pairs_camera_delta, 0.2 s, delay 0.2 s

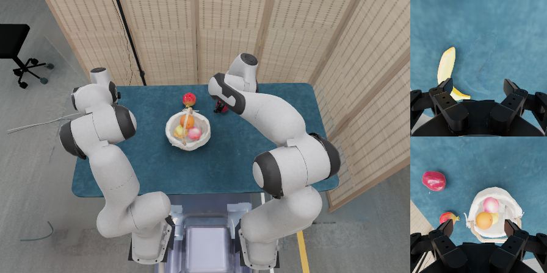R 62 -155 1193, -30 38 88, -26 85 -46, 85. L -470 -59 1338, 0 72 70, 99 -9 9, 85. Camera 1268, 1 -47 -88

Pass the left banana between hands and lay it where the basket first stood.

R: position x=+0 y=+0 z=+0 rotation rx=+0.0 ry=-0.2 rz=+0.0 grip=+1 | L: position x=-84 y=+10 z=+12 rotation rx=-4.5 ry=+9.8 rz=+14.6
